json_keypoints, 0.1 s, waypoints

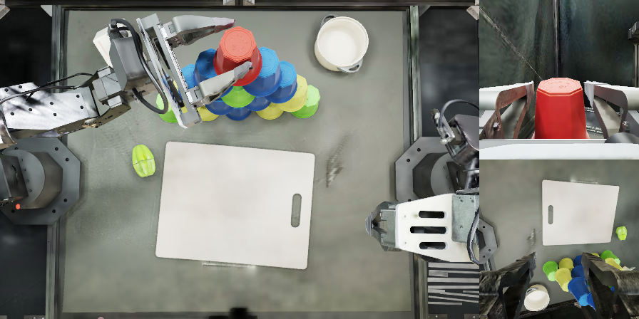R -55 -195 395, -2 24 -97, 5 97 24, 54. L 180 5 385, 36 -93 11, -93 -36 -2, 54. Camera 2 1 850, 5 -1 -100, 0 -100 1
{"right": {"points": [-52.6, -223.7, 511.2, -57.1, -231.1, 385.9, -53.6, -159.4, 403.3]}, "left": {"points": [137.4, 115.9, 371.2, 145.6, -8.8, 383.8, 214.5, 17.8, 385.3]}}

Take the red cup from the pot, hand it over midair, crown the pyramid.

{"right": {"points": [-52.5, -224.8, 511.0, -56.6, -231.4, 385.6, -53.3, -159.4, 403.7]}, "left": {"points": [136.4, 116.1, 372.2, 144.6, -8.7, 384.1, 214.0, 18.2, 385.0]}}
